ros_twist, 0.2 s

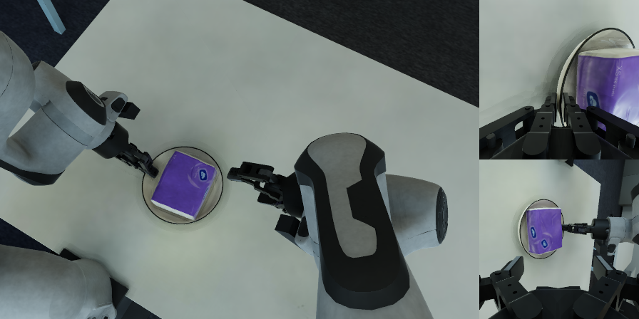R 328 30 217, -9 76 -64, -8 64 77, 85. L 297 267 31, 3 -55 -83, 5 -83 55, 8. Camera 145 -58 924, 29 17 -94, 50 -87 0

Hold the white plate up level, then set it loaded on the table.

right_twist: {linear: {x: 0.000, y: 0.000, z: 0.000}, angular: {x: 0.00, y: 0.00, z: 0.00}}
right_gripper: {position: 0.085}
left_twist: {linear: {x: -0.003, y: 0.007, z: -0.005}, angular: {x: 0.03, y: -0.01, z: -0.02}}
left_gripper: {position: 0.026}
